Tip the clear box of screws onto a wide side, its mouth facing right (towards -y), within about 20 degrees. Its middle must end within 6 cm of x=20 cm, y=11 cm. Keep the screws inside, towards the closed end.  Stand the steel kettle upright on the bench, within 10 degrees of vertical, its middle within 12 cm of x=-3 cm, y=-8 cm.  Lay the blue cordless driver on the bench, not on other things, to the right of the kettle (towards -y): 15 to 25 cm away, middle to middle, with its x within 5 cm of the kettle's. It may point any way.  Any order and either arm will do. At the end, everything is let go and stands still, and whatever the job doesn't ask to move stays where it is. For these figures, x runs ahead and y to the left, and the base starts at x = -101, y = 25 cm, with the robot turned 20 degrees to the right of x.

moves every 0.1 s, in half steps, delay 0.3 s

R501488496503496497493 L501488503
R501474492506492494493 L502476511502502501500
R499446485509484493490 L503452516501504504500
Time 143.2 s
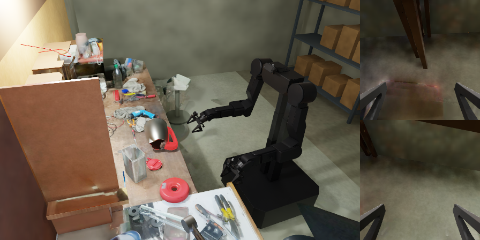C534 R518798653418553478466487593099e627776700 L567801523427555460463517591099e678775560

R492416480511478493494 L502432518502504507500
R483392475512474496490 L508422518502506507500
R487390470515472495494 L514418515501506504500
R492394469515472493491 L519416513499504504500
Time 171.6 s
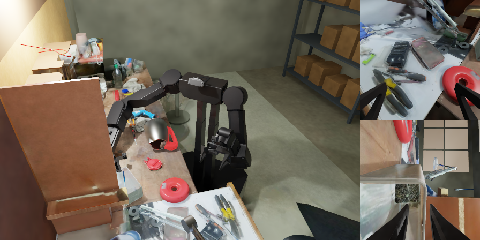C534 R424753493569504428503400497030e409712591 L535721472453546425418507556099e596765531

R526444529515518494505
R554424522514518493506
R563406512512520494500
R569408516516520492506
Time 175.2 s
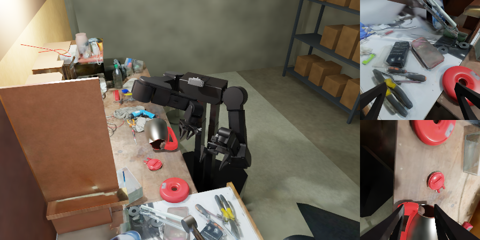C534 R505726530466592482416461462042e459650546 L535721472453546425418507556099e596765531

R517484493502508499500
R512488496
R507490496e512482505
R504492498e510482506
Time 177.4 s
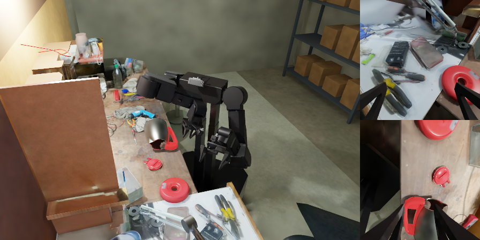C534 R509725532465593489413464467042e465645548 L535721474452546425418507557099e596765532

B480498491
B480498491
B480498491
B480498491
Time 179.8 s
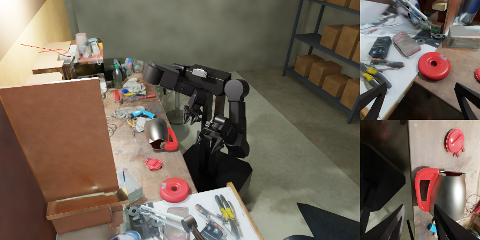C534 R511725563464593493410464477042e469645583 L530721502444546431425507566099e597765553

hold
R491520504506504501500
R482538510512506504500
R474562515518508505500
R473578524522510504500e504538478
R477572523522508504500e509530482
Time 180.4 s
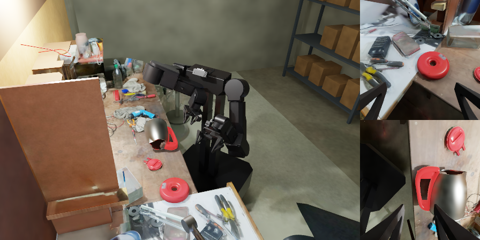C534 R510725563464593494410463477042e469646584 L530721503444546431425507566099e597765554

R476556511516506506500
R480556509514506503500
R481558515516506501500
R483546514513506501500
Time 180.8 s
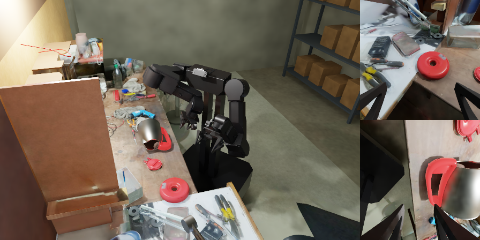C534 R506737567460591508410463478042e470650581 L530721503444546431425507566099e597765554

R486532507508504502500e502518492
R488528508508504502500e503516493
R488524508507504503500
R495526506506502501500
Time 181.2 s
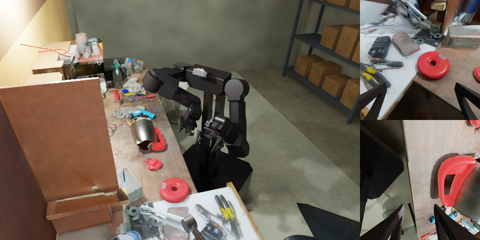C534 R503745569460590516410463478042e470656579 L530721503444546431425507566099e597765554

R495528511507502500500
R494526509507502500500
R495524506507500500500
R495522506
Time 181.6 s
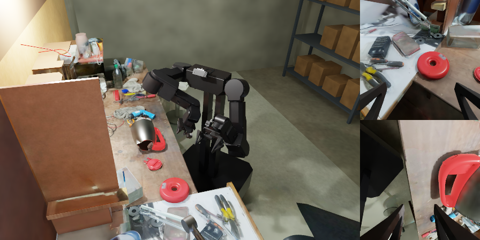C534 R501748569459589520410463479042e470657578 L530721503444546431425507566099e597765554

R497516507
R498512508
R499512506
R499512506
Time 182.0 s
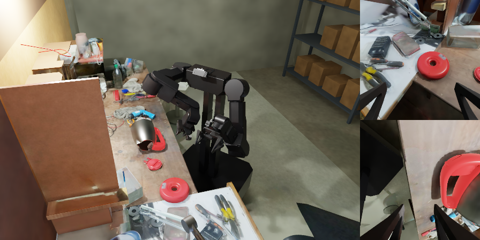C534 R500750570459588522410463478042e470659578 L530721503444546431425507566099e597765554

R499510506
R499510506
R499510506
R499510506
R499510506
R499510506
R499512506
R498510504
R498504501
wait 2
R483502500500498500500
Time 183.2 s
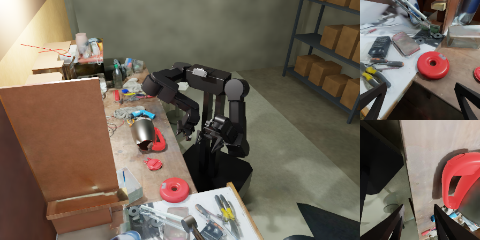C534 R500751571459588523409464478042e469660577 L530721503444546431425507566099e597765554

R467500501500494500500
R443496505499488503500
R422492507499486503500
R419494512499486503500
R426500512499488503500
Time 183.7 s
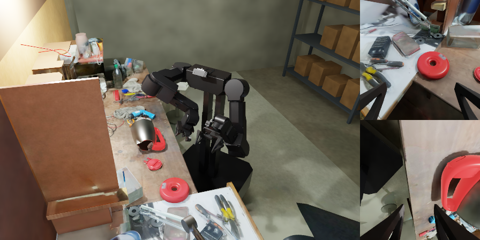C534 R498753570459588522410465474042e468660578 L530721503444546431425507566099e597765554

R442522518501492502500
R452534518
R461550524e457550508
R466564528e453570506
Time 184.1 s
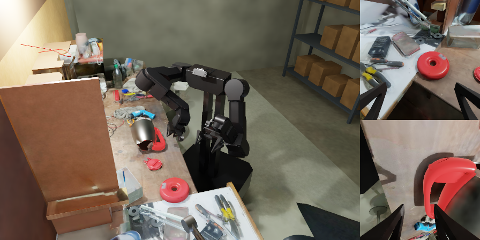C534 R484754571456588518413464466042e460658583 L530721503444546431425507566099e597765554

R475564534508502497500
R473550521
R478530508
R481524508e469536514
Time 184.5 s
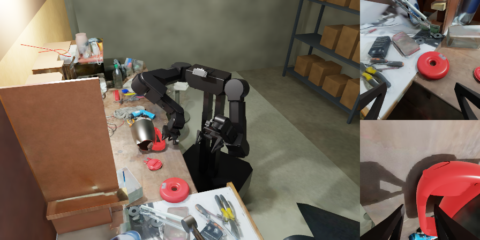C534 R478762572455588515414463465042e454664585 L530721503444546431425507566099e597765554

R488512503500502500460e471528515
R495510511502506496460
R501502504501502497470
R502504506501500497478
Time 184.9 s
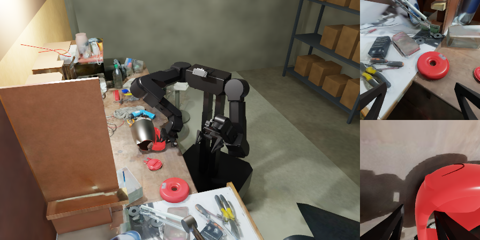C534 R473769574454587515415461463036e451671585 L530721503444546431425507566099e597765554

R502504506501500497479
R502504506501500497479
R502488506
R502472506
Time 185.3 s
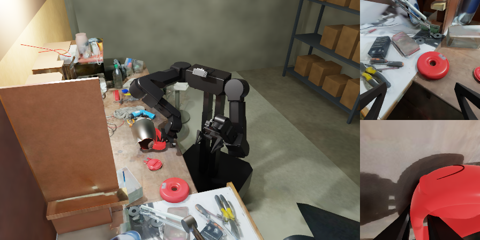C534 R473769575454587517415462465022e449672586 L530721503444546431425507566099e597765553

R502446503
R503424498
R500422490496498501480
R495432493497502502481
R496460498498502501481
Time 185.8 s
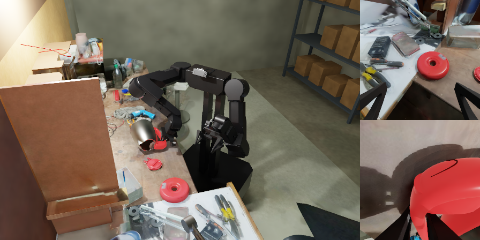C534 R474766576456588518414464464020e448670587 L530721503444546431425507566099e597765553

R497474499
R496482498
R496482498
R496482498
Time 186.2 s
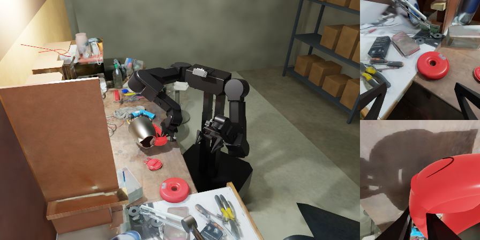C534 R474758575456588518414464464019e448663589 L530721503444546431425507566099e597765553

R496482498
R496482498
R496484498
R499490498
R500496500
hold
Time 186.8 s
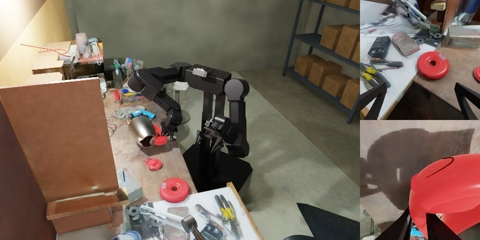C534 R474757575456588517414464464019e448662590 L530721503444546431425507566099e597765553

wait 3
R496492498495498496490
R495486496490496492490
R488474494481494486490
R488470489476492483490
R484462487474492479490
